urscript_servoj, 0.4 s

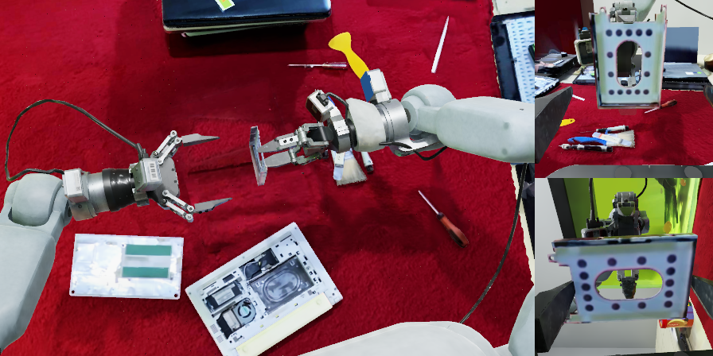R joints -14 46 -74 65 114 -31 -69, 382 -41 291, 2 100 6, 0 6 -100, 92. L joints 33 -48 31 -67 -51 -30 69, 381 14 295, -9 -99 -5, -100 9 1, 100. Camera 130 24 1329, 20 -6 -98, -30 -95 0
servoj([-0.2426, 0.7966, -1.2845, 1.1416, 1.9962, -0.5464, -1.2066]) # right
rq_move(23) # right
servoj([0.5805, -0.8443, 0.5406, -1.1764, -0.8918, -0.5181, 1.2009]) # left
rq_move(2) # left

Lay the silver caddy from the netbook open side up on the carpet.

servoj([-0.2283, 0.7988, -1.3130, 1.1428, 2.0063, -0.5365, -1.2118]) # right
rq_move(79) # right
servoj([0.5789, -0.8481, 0.5408, -1.1712, -0.8915, -0.5214, 1.2035]) # left
rq_move(0) # left
